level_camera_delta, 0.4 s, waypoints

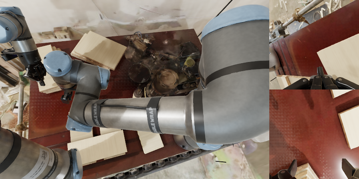R -248 653 214, -19 98 4, -16 1 -99, 88. L -394 639 245, 7 81 -59, 14 57 81, 0. Camera 747, 10 93 34, 99 -11 0

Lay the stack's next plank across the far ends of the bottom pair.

R453496583500470500500 L449493544500470500500
